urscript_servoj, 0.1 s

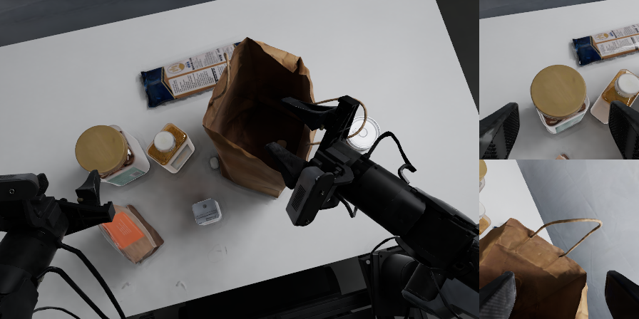R joints 57 67 -54 -25 18 -22, 304 -81 336, 78 49 -39, 60 -40 69, 67. L joints -14 66 -66 0 52 0, 314 237 296, 68 -13 -72, -20 -98 -1, 69. Camera 204 15 791, 16 -6 -99, -25 -97 2
servoj([0.9922, 1.1772, -0.9504, -0.4448, 0.3219, -0.3920]) # right
rq_move(84) # right
servoj([-0.2526, 1.1482, -1.1546, -0.0024, 0.8998, 0.0059]) # left
rq_move(78) # left

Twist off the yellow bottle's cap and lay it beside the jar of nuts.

servoj([0.9957, 1.0887, -0.7519, -0.5261, 0.0213, -0.3444]) # right
rq_move(56) # right
servoj([-0.2391, 1.1895, -1.1805, -0.0834, 0.9148, 0.1417]) # left
rq_move(76) # left
